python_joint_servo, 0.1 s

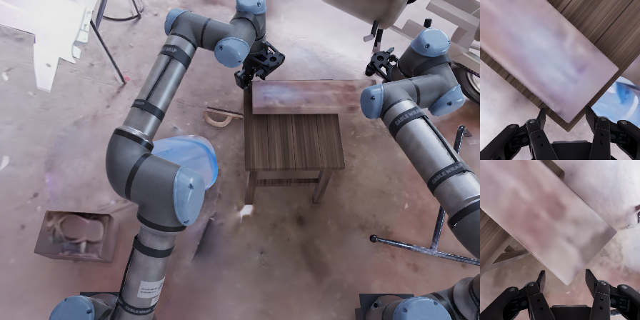R joints -77 -104 -93 -69 93 -31, 610 -408 420, 6 6 -100, 69 -72 0, 66. L joints -112 -144 -27 -101 86 114, 702 -29 418, -6 -6 -100, -69 72 0, 66. Camera 0 3 1381, 41 1 -91, 1 -100 -1
right.servo_j([-1.342, -1.814, -1.619, -1.206, 1.617, -0.536])
right.gripper.move(0.066)
left.servo_j([-1.960, -2.517, -0.473, -1.760, 1.494, 1.984])
left.gripper.move(0.066)

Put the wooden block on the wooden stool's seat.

right.servo_j([-1.346, -1.802, -1.627, -1.211, 1.617, -0.540])
left.servo_j([-1.952, -2.525, -0.442, -1.785, 1.494, 1.990])
